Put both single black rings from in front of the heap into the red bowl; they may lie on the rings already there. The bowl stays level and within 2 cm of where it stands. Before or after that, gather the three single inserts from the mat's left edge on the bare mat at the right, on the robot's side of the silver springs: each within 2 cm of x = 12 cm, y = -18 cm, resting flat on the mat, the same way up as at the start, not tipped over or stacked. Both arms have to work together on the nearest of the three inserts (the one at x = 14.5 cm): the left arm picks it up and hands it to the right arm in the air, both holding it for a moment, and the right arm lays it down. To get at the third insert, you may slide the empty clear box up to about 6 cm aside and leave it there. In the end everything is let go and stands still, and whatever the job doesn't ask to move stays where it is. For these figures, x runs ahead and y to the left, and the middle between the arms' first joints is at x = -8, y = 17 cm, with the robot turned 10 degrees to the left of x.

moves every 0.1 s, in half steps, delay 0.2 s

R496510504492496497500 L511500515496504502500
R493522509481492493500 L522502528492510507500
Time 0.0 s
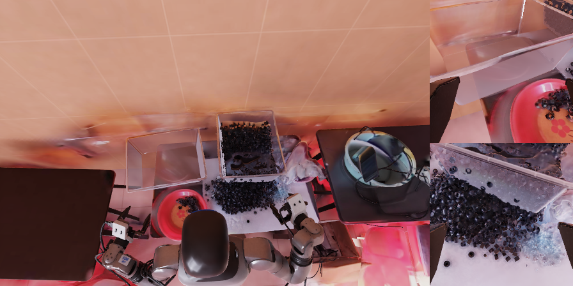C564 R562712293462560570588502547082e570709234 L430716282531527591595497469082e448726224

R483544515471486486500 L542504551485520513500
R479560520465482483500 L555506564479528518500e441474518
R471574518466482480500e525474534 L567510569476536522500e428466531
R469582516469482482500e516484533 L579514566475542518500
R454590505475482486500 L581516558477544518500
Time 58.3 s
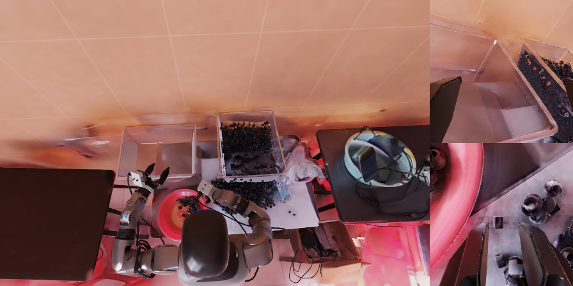C564 R490764307457587524548500588022e544719276 L446711326543510590583457465079e424708240

R498506500500500500492
R498502498500500500488
R500502498500500500490
R500502498500500500493
R502502498500500500495
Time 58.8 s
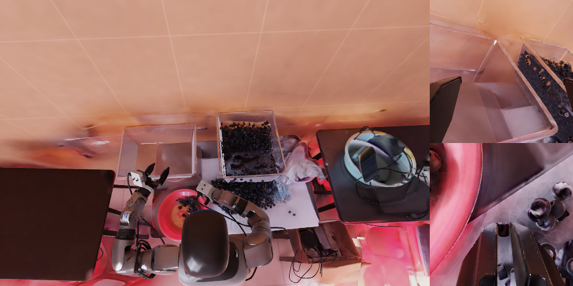C564 R489766308457587524548499588006e543719276 L446711326543510590583457465079e424708240

R502502496500500500495
R500502496500500500495
R502482494
R503464492
R519442485498502504495
R535432479498506506495
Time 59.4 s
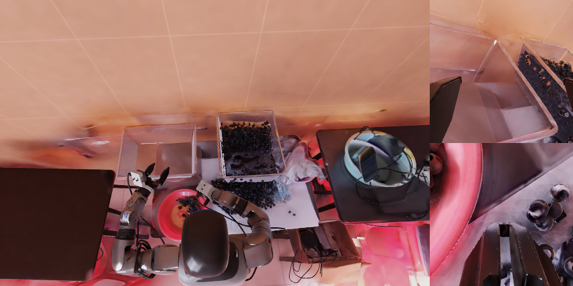C564 R489764308457587525548498588006e544719275 L446711326543510590583457465079e424708240

R573440479501516514495
R601454478503522518495
R621460479505530518495
R615456477505534520495
R617460479503540514495
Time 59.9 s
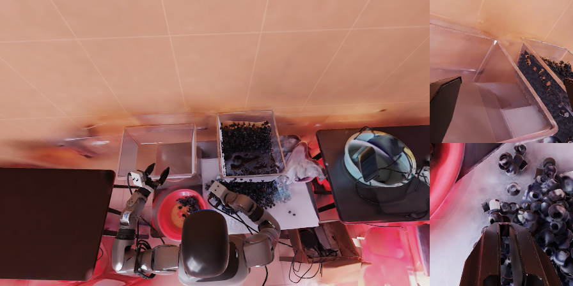C564 R505754304455584531558501581006e555719266 L446711326543510590583457465079e424708240

R619464481503542508495
R623472481500546502495e549450404
R631480476498548498495e537444405
R632488474496552496495
R636494474496556494495
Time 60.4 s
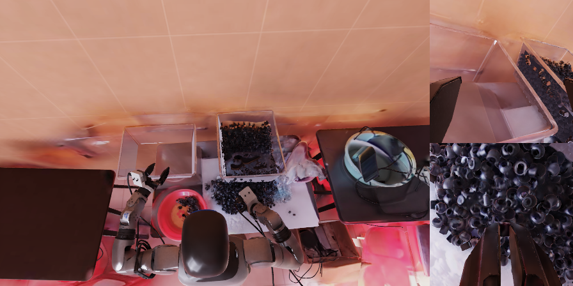C564 R533749297464582544582505558006e570712243 L446711326543510590583457465079e424708240

R640504472495556492495
R642514465493556492495
R640520466495552490495
R638524466495550490495
R622528467495542492495
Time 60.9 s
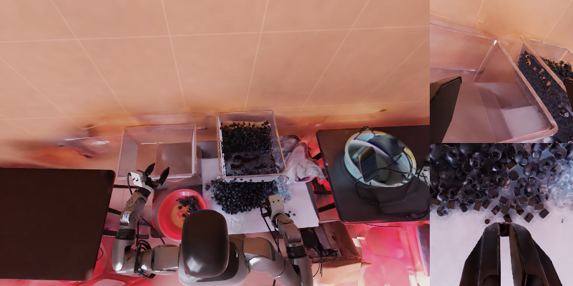C564 R562750290487585551598504520006e571704227 L446711326543510590583457465079e424708240

R608530466496536494495
R582536470498524496495
R564540475498516496495
R543536481496508496495
R529528484496504498495
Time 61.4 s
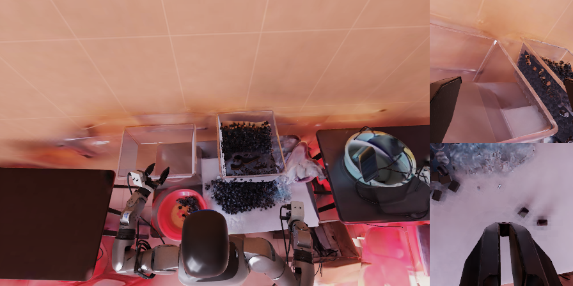C564 R583756286502586552600501494006e569703224 L446711326543510590583457465079e424708240

R517516483
R513508485
R509502485
R509502485
R509502487
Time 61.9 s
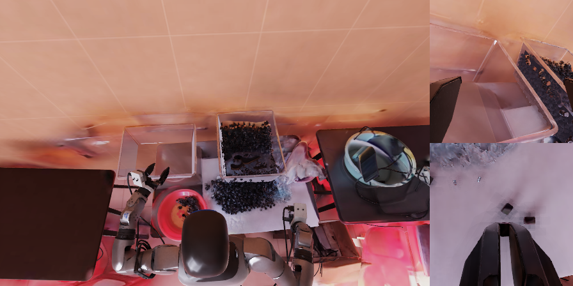C564 R587761286503585552600501492006e569705225 L446711326543510590583457465079e424708240

R509502487
R509502487
R509502485
R509502487
R507500489
R507500489
R507500489
R507500489
R507500489
R507500489
R507500489
R506500494
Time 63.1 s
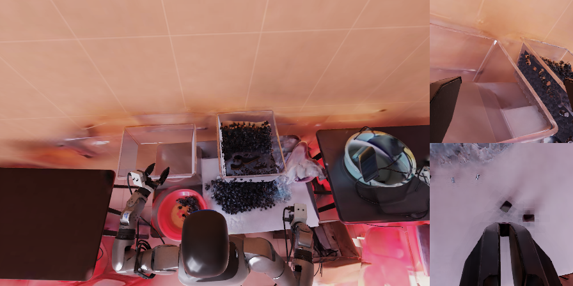C564 R587761285504586551600501491006e569705225 L446711326543510590583457465079e424708240

R504500498
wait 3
R504510502
R504522506
R502528506
R500528504
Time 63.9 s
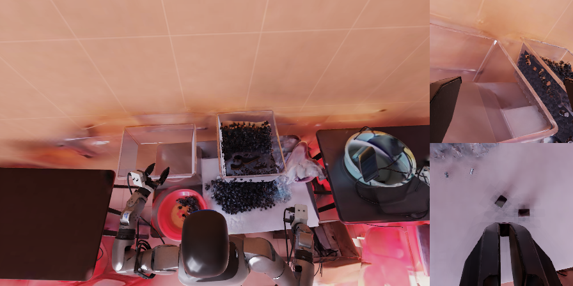C564 R588762285505586550600500491006e569705225 L446711326543510590583457465079e424708240

R498522500
R498516498
R498510498
R496506500
R496502500500500500514
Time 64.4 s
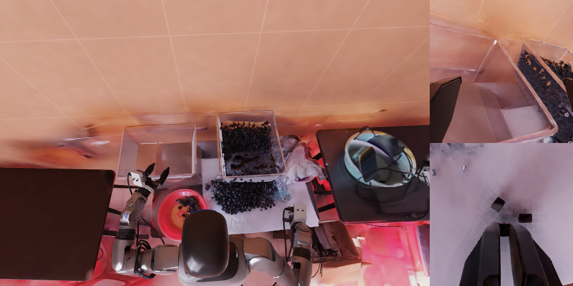C564 R589766285505586550600500491006e569707227 L446711326543510590583457465079e424708240

R496502500500500500511
R496502500500500500507
R496502500
R496502500
R494502500
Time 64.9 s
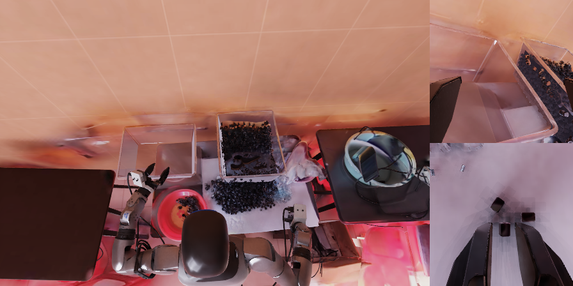C564 R589766285505586550600499491016e569706227 L446711326543510590583457465079e424708240

R493488492
R493474486
R495450480500500502511
R493434484502500504511
R493424488502500502532
R491424493502500502527
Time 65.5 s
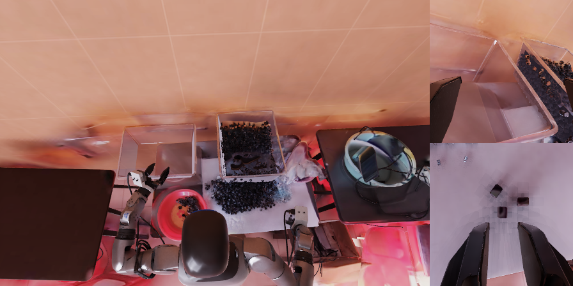C564 R589761281506587549600499491023e569703223 L446711326543510590583457465079e424708240

R492434495502500502535
R494444496502500502522
R496462498502500502518
R496474498502500502509
R496486498500500502505
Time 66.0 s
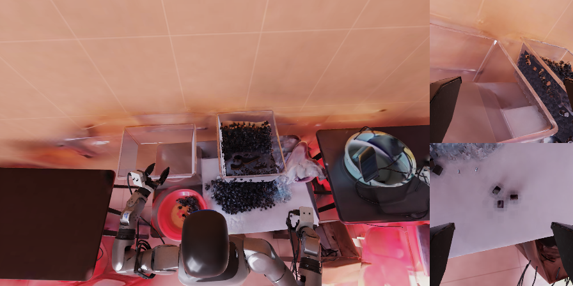C564 R588747279506587550600499491073e570696219 L446711326543510590583457465079e424708240

R496494498
hold
hold
hold
hold
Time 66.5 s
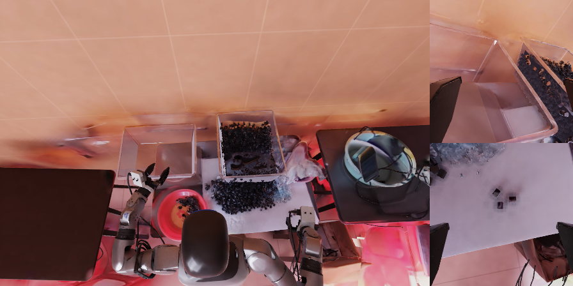C564 R588745279506586550600499491080e570695218 L446711326543510590583457465079e424708240

hold
hold
hold
hold
hold
hold
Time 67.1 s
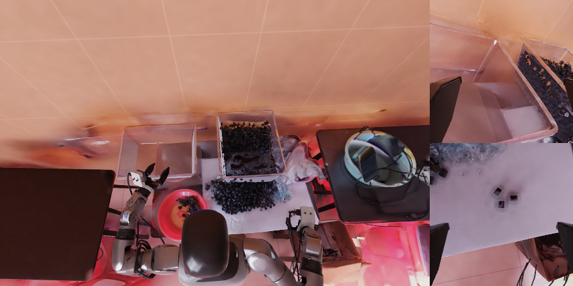C564 R588745279505586550600499491080e570695218 L446711326543510590583457465079e424708240

hold
hold
hold
hold
hold
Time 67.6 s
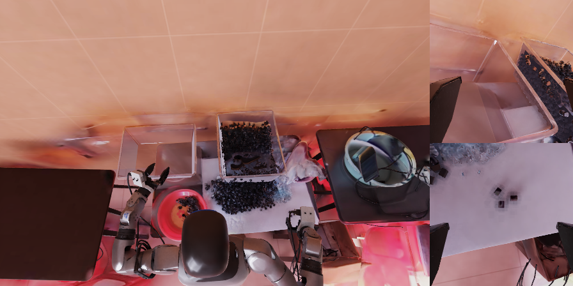C564 R588745279505587550600499491080e570695218 L446711326543510590583457465079e424708240

done
